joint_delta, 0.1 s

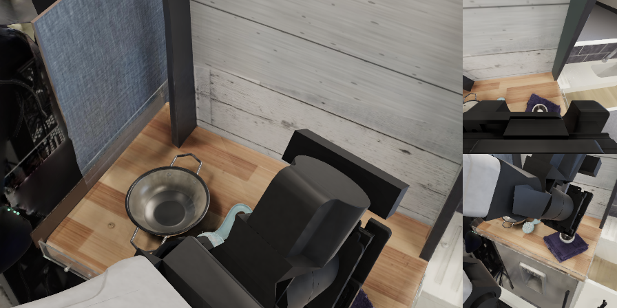R joints -18 57 23 -5 -8 -6, 267 -68 79, 77 -11 -63, -14 -99 0, 42. Camera -17 -132 604, 55 32 -77, 50 -87 0

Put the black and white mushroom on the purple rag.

R500469561463499502499
